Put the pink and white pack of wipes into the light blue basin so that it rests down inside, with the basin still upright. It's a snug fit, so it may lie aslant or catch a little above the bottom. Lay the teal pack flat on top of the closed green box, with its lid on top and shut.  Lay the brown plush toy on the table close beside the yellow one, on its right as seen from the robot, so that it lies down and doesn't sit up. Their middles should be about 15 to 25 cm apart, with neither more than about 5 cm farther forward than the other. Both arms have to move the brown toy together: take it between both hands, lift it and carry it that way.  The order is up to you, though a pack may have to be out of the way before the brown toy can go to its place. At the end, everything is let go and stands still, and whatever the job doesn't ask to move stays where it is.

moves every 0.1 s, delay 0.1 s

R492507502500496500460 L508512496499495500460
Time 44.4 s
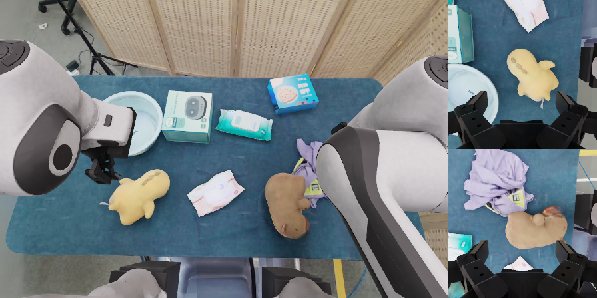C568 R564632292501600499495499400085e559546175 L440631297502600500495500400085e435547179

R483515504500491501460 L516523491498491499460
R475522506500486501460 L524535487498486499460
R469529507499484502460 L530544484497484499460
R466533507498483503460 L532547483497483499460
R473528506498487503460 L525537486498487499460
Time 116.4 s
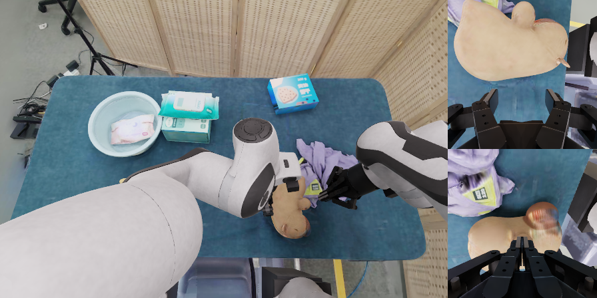C568 R573672282454586479506480402001e567539212 L532673280522595478506476403060e452541228

L498500497
L498499500
L498498501
L498498501
L498498501
L498498501
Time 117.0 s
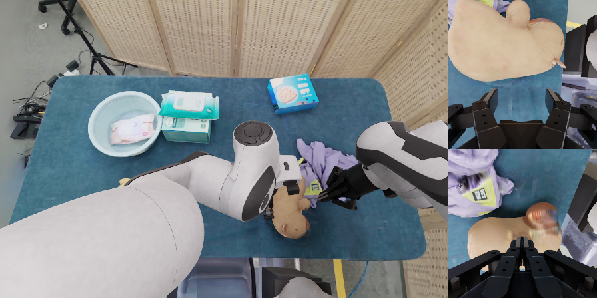C568 R573672282454586479506479402001e567539212 L533673278522595477507475403060e452541228

L498498501
L498498501
L498498501
L499498500
hold
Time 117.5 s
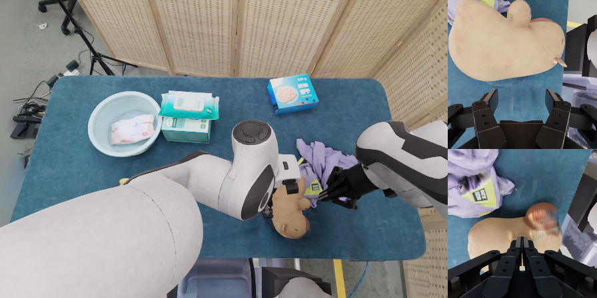C568 R573673282454586479506479402001e567539212 L532673278522595478506476403060e452541228

hold
hold
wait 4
R497512503500499500499 L498513503
R495525507500498500499 L497526506500499500500
R495539509 L497540507
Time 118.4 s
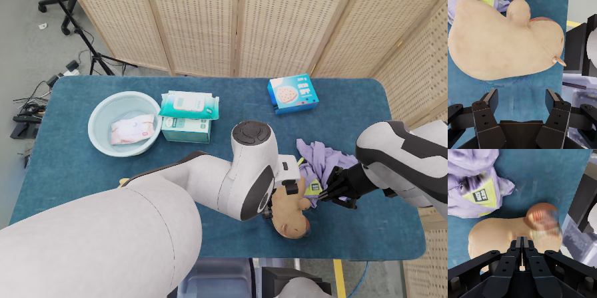C568 R573673282455587479506479402001e567539214 L532673278522595478506476403060e452542228

R494548509 L499551508
R494552507 L502557506
R496552506501499503499 L505559505
R497550506501499503499 L506559505
R498548506502499503499 L507556505
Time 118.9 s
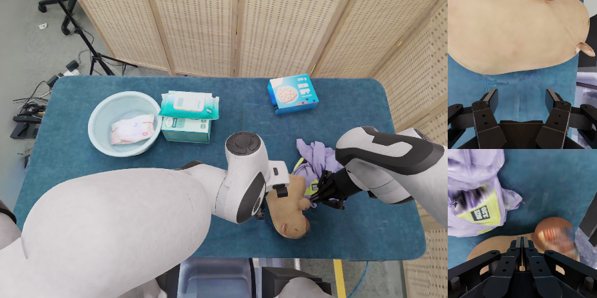C568 R572689283456587477507477403001e568542229 L529687279522595479507476403060e456545237

R498534506502499502499 L508543505
R494521506502500502499 L513529507
R489509506503500502499 L518517509
R485501506504501502499 L522510510
R483498505505500502499 L523508510
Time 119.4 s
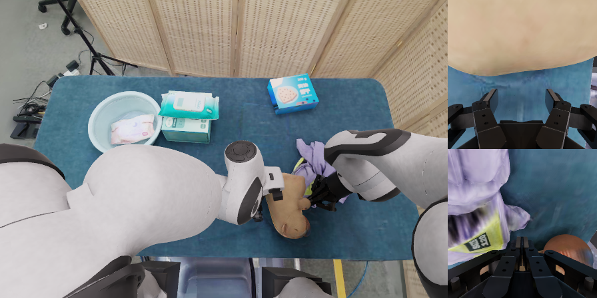C568 R572700283456586474508475403001e569546242 L530698279523595477508475404060e460550248

R483497503504501502499 L522509507
R483497502504501501499 L521511506
R484497500504501501499 L520512506
R483497499504502501499 L520513506
R483497498504502501499 L520513507
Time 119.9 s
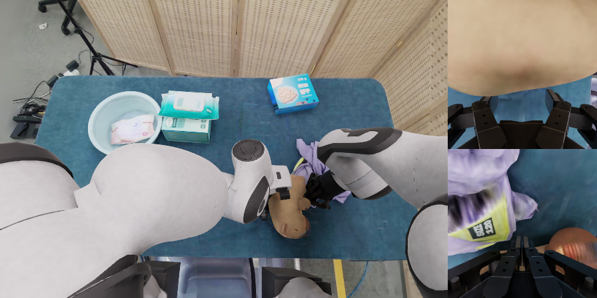C568 R567700285456586474510476403001e568546243 L535696279524595478506476403060e461550248

R483496497503503501499 L520513506
R481496496503502502499 L522512506
R478495496503502502499 L524512506
R476495495503502502499 L526512506
R473494495502502502499 L528511506
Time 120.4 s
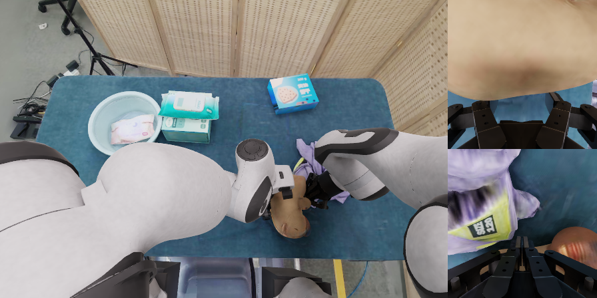C568 R567701285457587476508477403001e567546243 L536697280523595478507476403060e462551249

R473494494502501502499 L528511506
R474493494502501503499 L528511505
R474493494502501503499 L528511505
R474493494501501503499 L528511505
R474493494501501503499 L528510505
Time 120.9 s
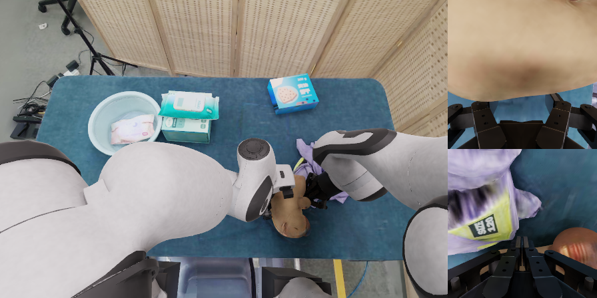C568 R566701285457587476508478403001e567546242 L536697280522595478508476403060e462551249

R474493494501501503499 L528510505
R474493494501501503499 L528510505
R474493494501501503499 L528510505
R474493494501501503499 L528510505
R474482494501501503499 L528496505
R474471494501501503499 L528482505
R472455494501501503499 L525466505
R469442493501500504499 L522451505
R455438492501501504499 L508447506502503498500
R443439491501503504499 L495448506502505498500
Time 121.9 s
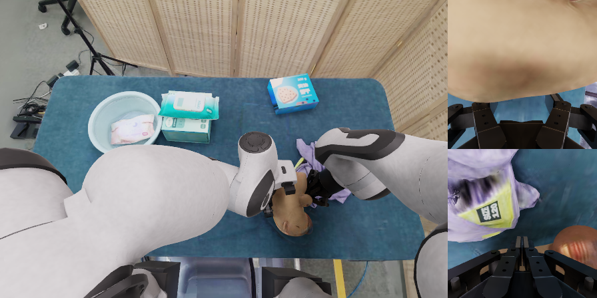C568 R566695287458588478506478403001e567544236 L535691281521595476508474404060e460549245

R446454488500502504499 L497463504503504498500
R439469486500502504499 L490477502502506498500
R435480485499502504499 L487489501502507497500
R435487486499503504499 L487495502501507497500
R430490489499504505499 L482497505501507496500
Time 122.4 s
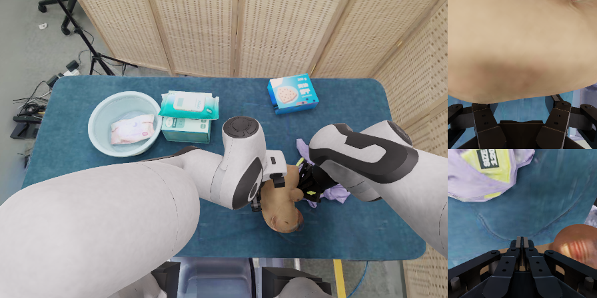C568 R553683288457588480501479402001e563540222 L522680283519595476505475403060e452543233

R427490492500504505499 L480496507501507496500
R431489493501504505499 L483495507502507496500
R430489493501504504499 L482494507502507497500
R429489493501505504499 L482493506502508497500
R432488493501505504499 L485493506501508497500
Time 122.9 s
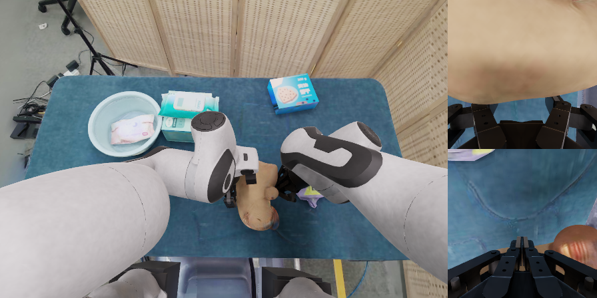C568 R538684289456588482497479402001e561540222 L507681286518595475500475403060e448541230

R431488494501505504499 L484493506501508497500
R430488495501505504499 L482492507502509497500
R432488496501505504499 L485492506502509498500
R430489496500505505499 L483493506502509498500
R428489497500505505499 L481493506501510499500
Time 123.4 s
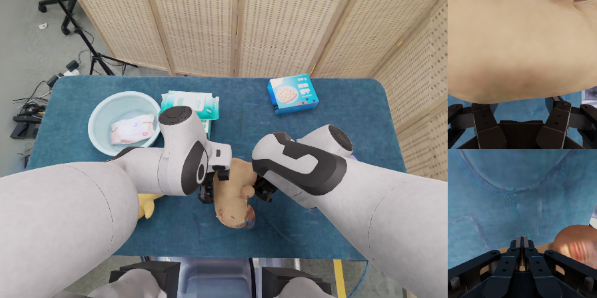C568 R520683289455588486489480403001e557540222 L490681289519595474494475403060e445540226

R430490499500504505499 L483493506501509499500
R428493501500505505499 L481497508501510499500
R426497502500505505499 L479500508501511499500
R432498502499505505499 L485502507501510499500
R438509502499503504499 L491512505500508499500
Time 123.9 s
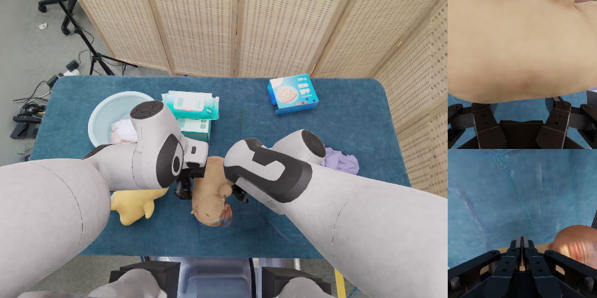C568 R506683290454588490483480403001e553540223 L476681291518595474488476404060e442540225

R444519503499502504499 L497522504500507500500
R454516504499501504499 L507521503500506500500
R462520504500499504499 L515528503499506500500
R468519505501499505499 L520531503499506500500
R470518506502499505499 L522532503499506499500
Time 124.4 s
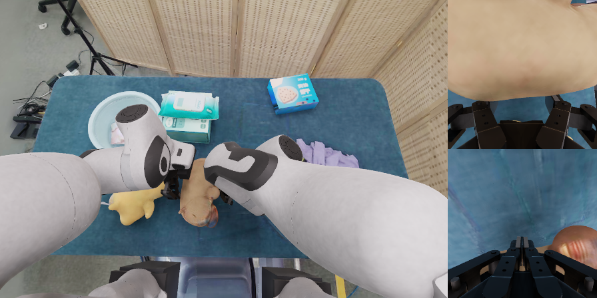C568 R498691289454588489480478404001e548543232 L468686292517595475487477404060e441540229

R471512506502498505499 L523527503499505499500
R472508506502498505499 L525525503499505499500
R473504507503498505499 L526522503499505499500
R474501508503499505499 L526519504499505499500
R474498507503499505499 L527517504499505498500
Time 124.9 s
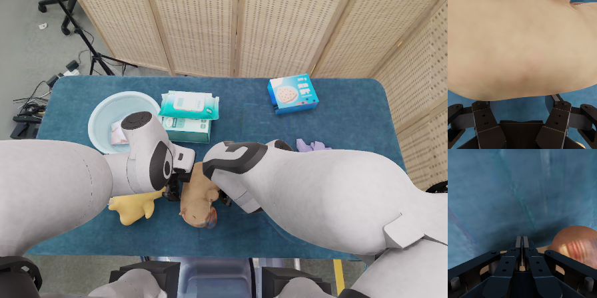C568 R497698289454588488480477405001e545546240 L467693292516595475486477404060e442542236

R474497507503499505499 L527517504499505498500
R474497508504499505499 L527517504499504498500
R474498508504499505499 L527518504499504498500
R474498507504499505499 L527519504499504498500
R474496507503499505499 L527516503498504499500
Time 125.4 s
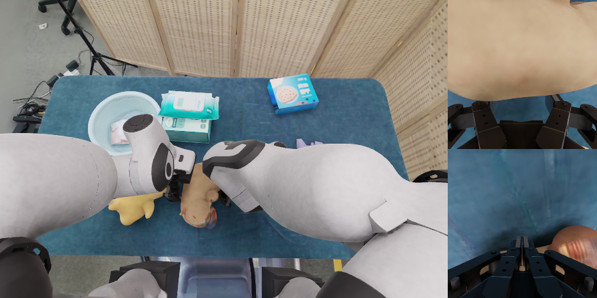C568 R497701289454588488480477405001e544548242 L467696292516595475486477404060e442543239

R475494507503499505499 L527514503498504499500
R475493507503499505499 L527513503498504499500
R475493507503498505499 L527513503498504499500
R475493507503498505499 L527512503498504499500
R475493507503498505499 L527512503498504499500
R475493507503499505499 L527512503498504499500
R475493507503499505499 L527512503498504499500
R483493505503499505499 L519512504498504499500
R492493504503499504499 L511512505498504499500
R501493503503499504499 L503512506498504499500
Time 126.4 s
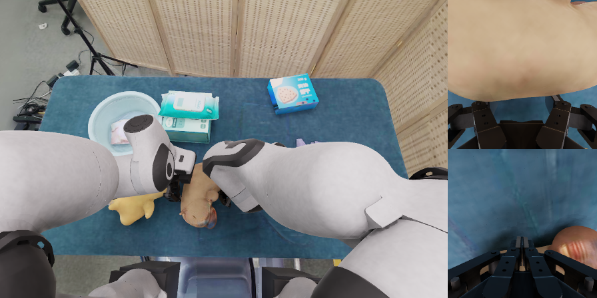C568 R497702289454588489480477405001e544548243 L467697292516595475486477404060e442543240

R509493501503499504499 L496512508498504499500
R517490500502499504499 L491505508498504499500
R524488498502500504499 L487498509498503499500
R525470498502500503499 L488480510
R523452497503500503499 L489463510
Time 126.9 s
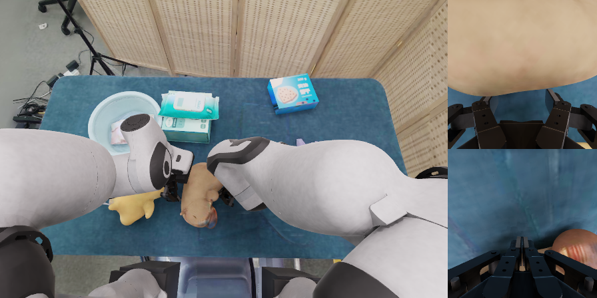C568 R500701289452587488481477405001e546547240 L464696292518595473483476404060e441543238

R519434496503499502499 L490447509
R516423494503500502499 L490438508
R519417491503501501540 L486432507502501503525
R525417488502501501540 L481431506502500504525
R533418487502502500540 L476431507501499504523
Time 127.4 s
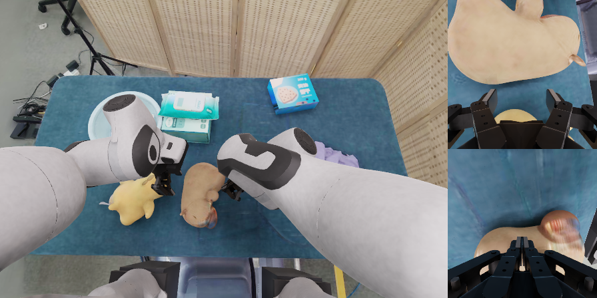C568 R502681290451586488484477404007e553541224 L463679294519594472480476405068e440540225

R539420486502502500540 L473431507501499504511
R533443488502502500540 L477452507500499504500
R525467489503502500540 L483472507500499504500
R516488490502501499536 L489491506499499504500
R512501490500501498524 L492501505498499504500
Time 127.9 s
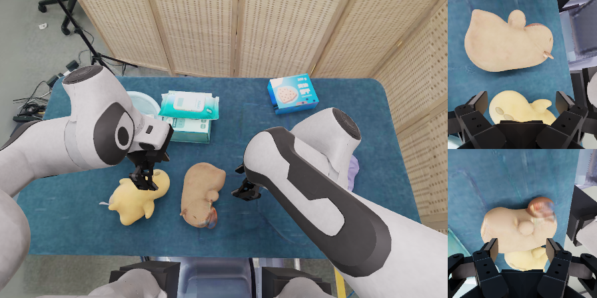C568 R510658289449586490483479404067e560539198 L458658295520595474480478405085e438539207

R510504492499500498512 L493504505498499504500
R509503494 L493504505498499504500
R507501496 L495504506498499503500
R505499497 L497503506
R503497498 L500502506
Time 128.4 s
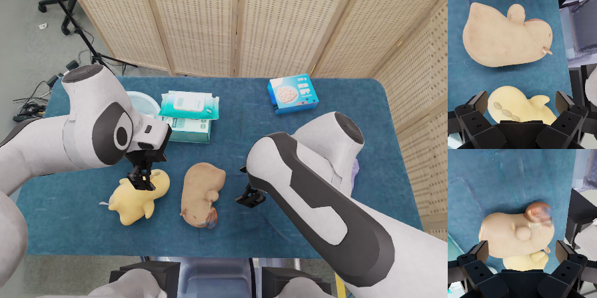C568 R512659287451586489483478404085e561540196 L456658295517595473482476405085e438539207

R501497499 L502501504
R500497499 L503500502
R500498499 L503499500
L502498499
L500498498
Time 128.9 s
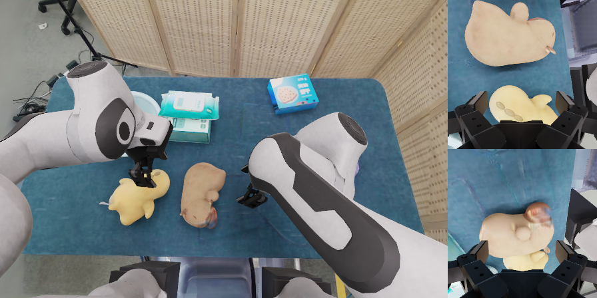C568 R512658287450586490483479404085e561540195 L456659296517595472482475405085e438539211

L499498498
L499498498
L499498498
L499498498
L500498498
L500498498
L500498498
L500499498
hold
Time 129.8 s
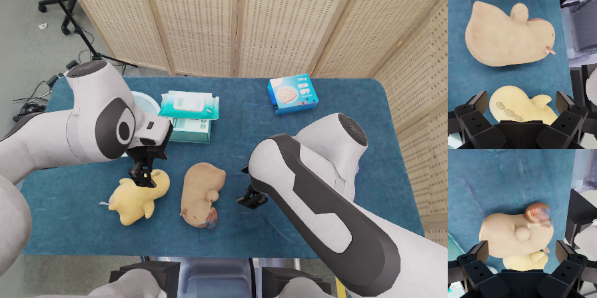C568 R512658286451586490483479404085e561540194 L456659296517595472482475405085e438539210

L499501498
L499501498
L499502498
L500502498
hold
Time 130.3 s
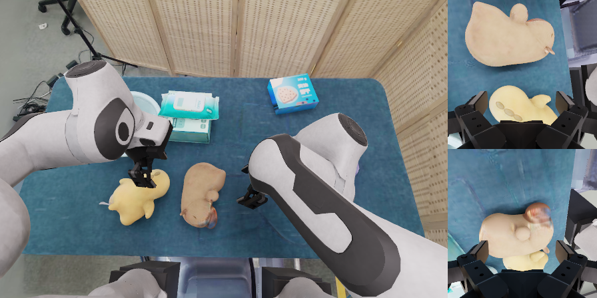C568 R512658286451586490483479404085e561540194 L456658296517595472482475405085e438539210

hold
hold
hold
hold
hold
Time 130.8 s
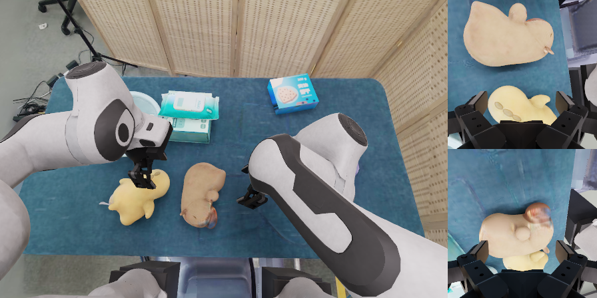C568 R512658286451586490483479404085e561540194 L456659296517595472482475405085e438539209

hold
hold
hold
hold
hold
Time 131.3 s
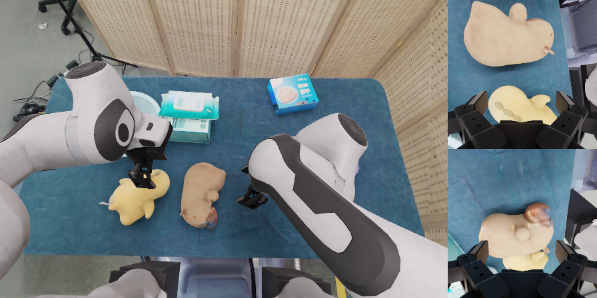C568 R512658286451586490483479404085e561540194 L456659296517595472482475405085e438539209

hold
hold
hold
hold
hold
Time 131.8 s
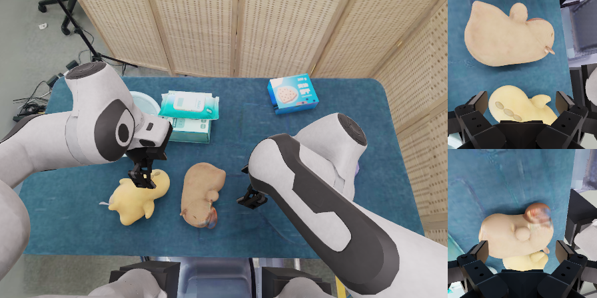C568 R512659286451586490483479404085e561540194 L456659296517595473482475405085e438539209

done
